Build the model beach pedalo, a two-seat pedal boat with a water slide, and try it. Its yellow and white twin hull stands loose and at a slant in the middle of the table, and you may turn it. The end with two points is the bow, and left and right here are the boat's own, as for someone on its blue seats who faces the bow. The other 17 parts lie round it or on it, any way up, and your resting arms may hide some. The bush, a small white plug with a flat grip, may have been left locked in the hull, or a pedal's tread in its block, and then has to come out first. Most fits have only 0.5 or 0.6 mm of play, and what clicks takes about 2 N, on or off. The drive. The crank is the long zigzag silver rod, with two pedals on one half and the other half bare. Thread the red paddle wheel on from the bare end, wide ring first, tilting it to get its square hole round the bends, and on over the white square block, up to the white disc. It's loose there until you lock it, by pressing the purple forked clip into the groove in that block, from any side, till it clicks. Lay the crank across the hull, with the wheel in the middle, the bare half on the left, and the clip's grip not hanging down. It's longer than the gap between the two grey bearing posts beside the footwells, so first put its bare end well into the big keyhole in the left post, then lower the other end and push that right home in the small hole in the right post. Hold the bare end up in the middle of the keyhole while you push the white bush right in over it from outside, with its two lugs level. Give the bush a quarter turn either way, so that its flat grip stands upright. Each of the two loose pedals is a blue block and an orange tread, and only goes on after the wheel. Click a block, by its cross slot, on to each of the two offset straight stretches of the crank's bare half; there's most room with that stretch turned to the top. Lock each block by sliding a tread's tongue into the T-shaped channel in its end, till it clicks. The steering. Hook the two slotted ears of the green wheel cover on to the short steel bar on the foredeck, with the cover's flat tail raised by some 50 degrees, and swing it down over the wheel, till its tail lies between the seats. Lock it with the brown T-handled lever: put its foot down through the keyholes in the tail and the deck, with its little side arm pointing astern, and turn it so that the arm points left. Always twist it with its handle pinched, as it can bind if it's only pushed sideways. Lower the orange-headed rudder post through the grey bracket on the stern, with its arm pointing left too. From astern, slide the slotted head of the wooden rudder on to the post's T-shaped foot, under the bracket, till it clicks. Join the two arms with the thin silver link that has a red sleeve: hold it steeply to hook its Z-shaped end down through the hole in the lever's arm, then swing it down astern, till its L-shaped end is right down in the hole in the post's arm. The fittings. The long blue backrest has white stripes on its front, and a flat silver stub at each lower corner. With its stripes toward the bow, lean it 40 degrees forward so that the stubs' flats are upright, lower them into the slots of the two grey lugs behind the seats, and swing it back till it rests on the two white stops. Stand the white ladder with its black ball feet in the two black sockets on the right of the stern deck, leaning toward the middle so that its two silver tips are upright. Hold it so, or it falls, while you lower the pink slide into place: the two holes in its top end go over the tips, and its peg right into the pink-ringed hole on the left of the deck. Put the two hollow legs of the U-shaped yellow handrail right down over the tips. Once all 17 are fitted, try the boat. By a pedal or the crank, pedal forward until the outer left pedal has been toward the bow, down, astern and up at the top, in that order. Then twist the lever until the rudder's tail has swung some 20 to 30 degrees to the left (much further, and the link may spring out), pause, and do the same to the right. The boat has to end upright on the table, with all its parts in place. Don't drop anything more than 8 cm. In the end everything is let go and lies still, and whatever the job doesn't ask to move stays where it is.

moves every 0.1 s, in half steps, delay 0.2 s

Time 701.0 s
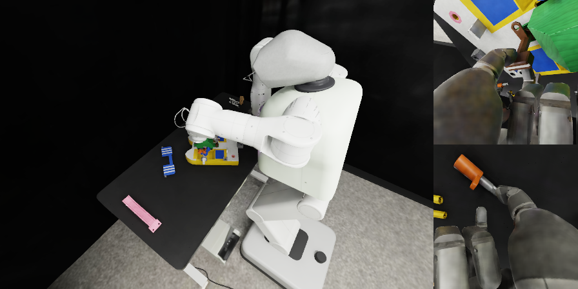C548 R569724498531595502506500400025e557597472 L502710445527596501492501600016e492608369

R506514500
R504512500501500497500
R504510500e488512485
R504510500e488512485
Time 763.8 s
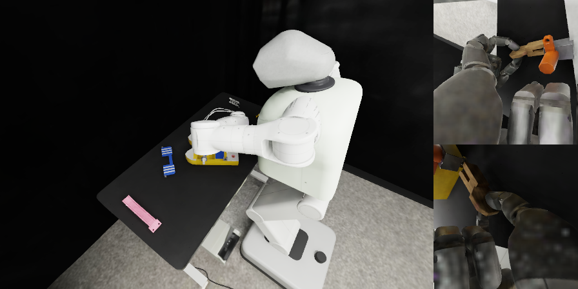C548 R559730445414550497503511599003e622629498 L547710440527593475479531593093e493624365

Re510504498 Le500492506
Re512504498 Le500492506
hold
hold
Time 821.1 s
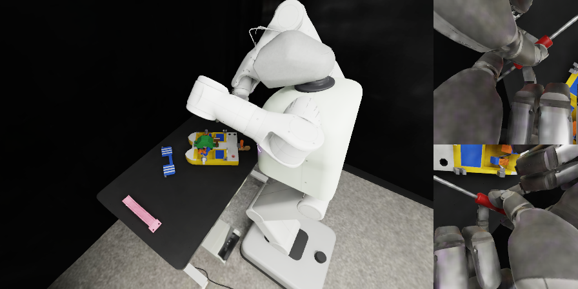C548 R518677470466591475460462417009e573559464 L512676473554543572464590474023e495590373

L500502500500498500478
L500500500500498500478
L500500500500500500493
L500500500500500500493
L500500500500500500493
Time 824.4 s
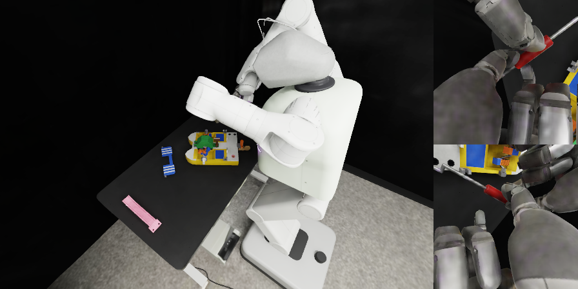C548 R523672469465590474461460417051e579554465 L511676471554543572464589473011e495590372

R494508483495500508522 L487506477
R492506484494498507508e497506503 L486506475
R492506484494498507500e496504500 L486506475
R495506487496498506500 L488504481
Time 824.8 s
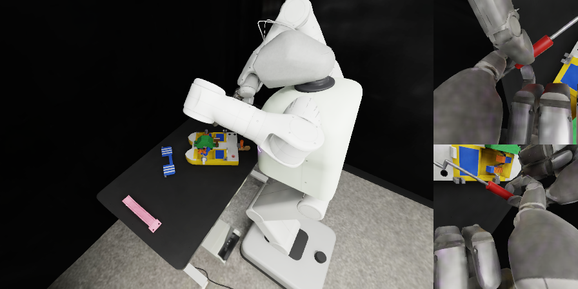C548 R521674465459586469465454419092e579557468 L508678466554543572464589473011e493589368

R494506485496500506500 L488504481
R492506484494500507500 L488506479
R494506483495498508500 L487506477
R494506483495498508500e493504498 L487506477
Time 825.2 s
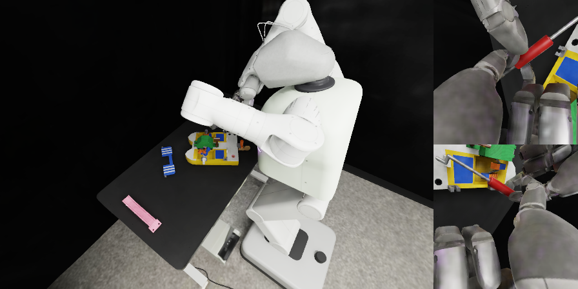C548 R519675462456583466468449420092e578558469 L506679461554543572464589473011e491589364

R494506483494498507500e489502493 L486506475
R492506484494498507500 L486506475
R492506484494500507500 L487506477
R495506487496500506500 L490504480
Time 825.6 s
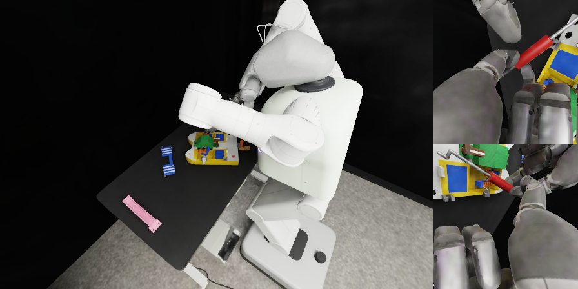C548 R518676459451578461472444422092e578560470 L503681456554543572464589473011e490589360

R495506487496498506500 L490504480
R494506483494498507500e488504492 L488506479
R494506483495498508500e485502489 L487506477
R492506484497498508500 L486506475
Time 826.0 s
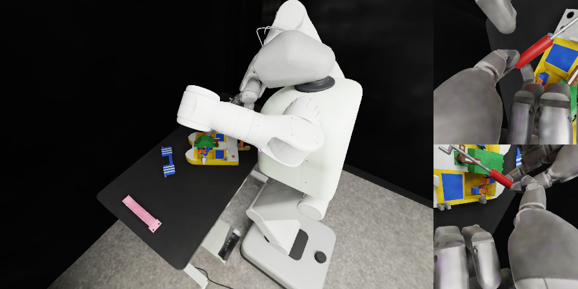C548 R516677455448574458476440424092e577562472 L500682451554543572464589473011e489589357

R494508483494500507500 L486506475
R492506484494500507500 L487506477
R492506484494498507500 L487506477
R495506487496498506500e489504493 L488506481
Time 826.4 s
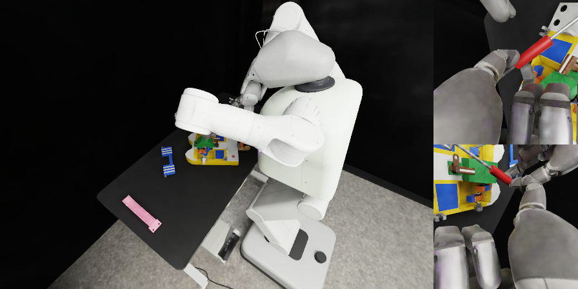C548 R515679452444570455480436426092e575564472 L498683446554543572464589473011e489589353

R495506487496498506500e486504492 L488506481
R492506484495498508500 L487506477
R492506484495500508500 L486506475
R494506483494500507500 L487506477
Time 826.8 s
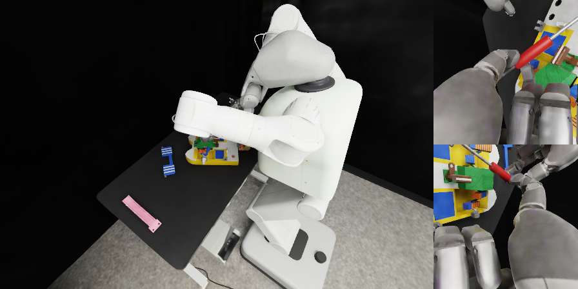C548 R514680449442566452484433428092e573565472 L495685442554543572464589473011e488589351

R494506483494498507500 L487506477
R492506484494498507500e489512500 L489506476
R492506484495498508500e489514500 L489506476
R495506487496498506500 L488504481
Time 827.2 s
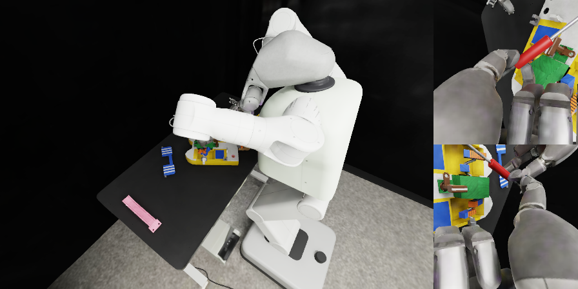C548 R512681445439560448489429431092e572569474 L492686437554543572464589473011e488589347

R495506487496500506500 L488504481
R492506484494500507500 L487506477
R494508483494498507500 L486506475
R494506483495498508500 L487506477
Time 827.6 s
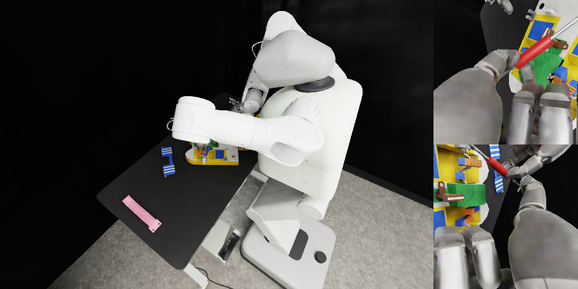C548 R510682443436555446493426433092e570573475 L490688432554543572464589473011e487589344

R492506484495498508500 L487506477
R492506484494498507500 L487506477
R493506481494498507500e504532522 L487506477
R494506485496500506500e507532525 L490504480
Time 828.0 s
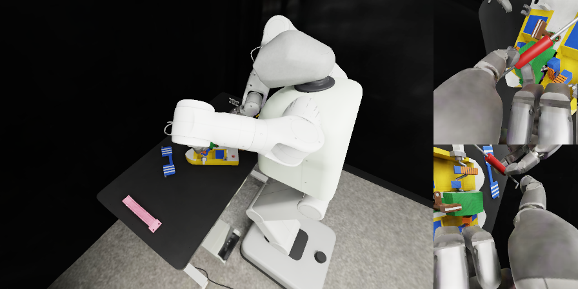C548 R509683440434549443498423436092e569576477 L487689428554543572464589473011e487589341

R494506489496500506500 L490504480
R492506486495498508500 L487506477
R491506482495498508500 L486508475
R493506481494498507500e505536519 L487506477
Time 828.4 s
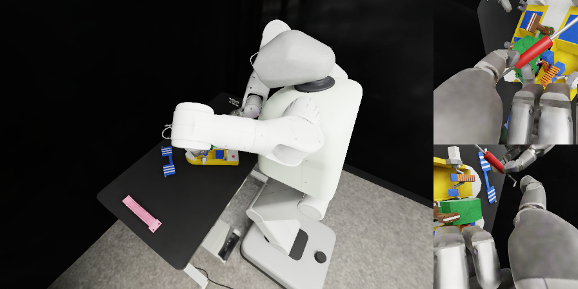C548 R507684437433544441502421439092e569582480 L485690423554543572464589473011e487589338

R494506483494498507500e509540524 L487506477
R495508487494500507500 L486506475
R492506484495498508500 L486506475
R492506486496498506500 L488504481
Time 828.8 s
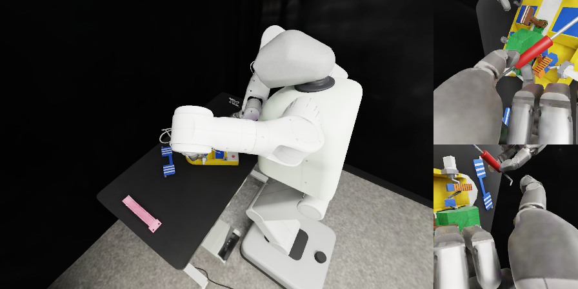C548 R506686433431537438508419443092e570589483 L482692417554543572464589473011e487589335

R493506481494498507500e509542518 L495502491
R489508476493498509500e515556522
R492514479491500510500
R491510476492498512500
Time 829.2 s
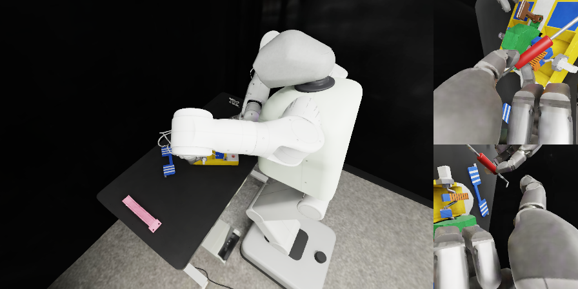C548 R504687429430530435514417446092e570597485 L481693415554543572464589473011e487590333

R488510475492498512500
R494506483496498506500e516546515
R494506485496498506500e521546516
R492508484493498509500
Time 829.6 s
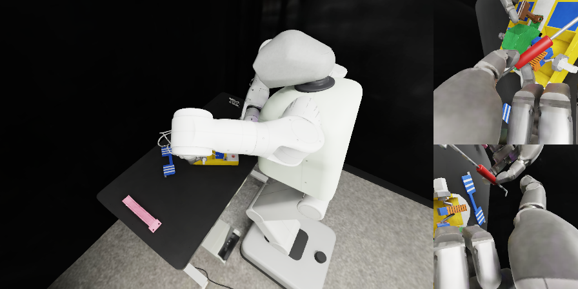C548 R502689424429522433521416451092e570606486 L481692415554543572464590473011e487590333

R492510479491498510500
R492508479493498509500
R492508479495498508500e517548504
R494506483494498507500e519548506
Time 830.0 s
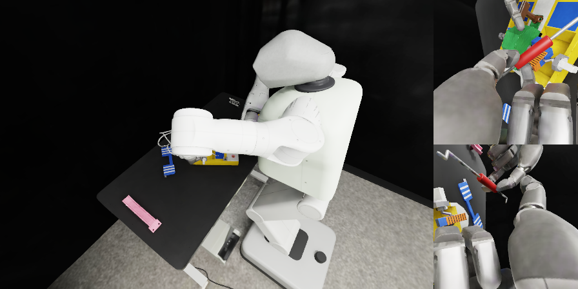C548 R500690420429513431528415456092e572614487 L481692415554543572464590473011e487590333

R496508491
R494504489497500503500
R495504487496500506500e515536501
R496504489496498506500e522542502
